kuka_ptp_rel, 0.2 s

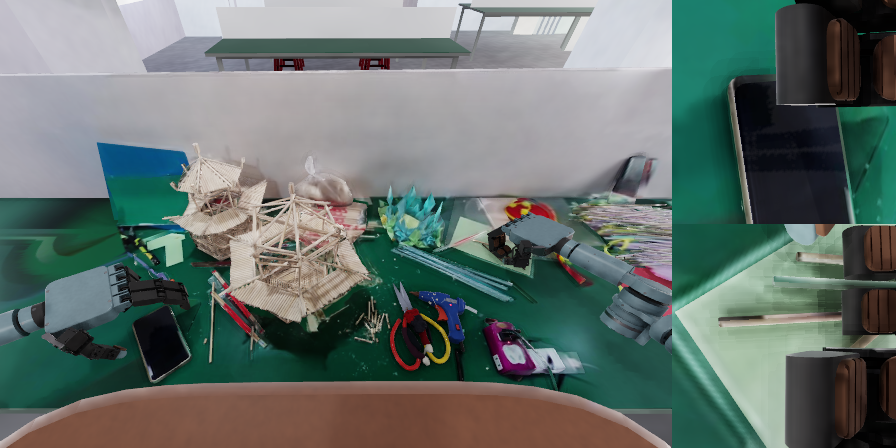R joints 124 -51 46 56 -20 20 -117, 526 -461 15, -14 -1 -99, -99 -2 14, 12, tips -73 -81 101, -70 -101 105, -48 -112 104, -14 -82 62, 5 -92 54. L joints -61 -42 -123 100 -137 -70 -89, 312 390 64, -3 1 -100, 81 -58 -3, 119, tips -79 56 118, -106 188 105, -82 202 100, -12 82 61, 8 91 52. Torso joints 24. Base. Camera 57 -2 600, 72 -1 -70, -1 -100 0

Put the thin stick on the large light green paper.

R: PTP_REL {A1 -1.87, A2 2.30, A3 0.93, A4 3.39, A5 -0.02, A6 -0.78, A7 1.00}
R: GRIP(37.9)
R: SET_thumb({thumb_x -0.6, thumb_y 4.4, thumb_z 4.6})
R: SET_index({index_x -4.8, index_y -11.3, index_z 6.6})
R: SET_middle({middle_x -4.9, middle_y -12.5, middle_z 6.3})
L: GRIP(120.5)
SET_base({forward 0.0, left 0.0, turn_left 0.04})
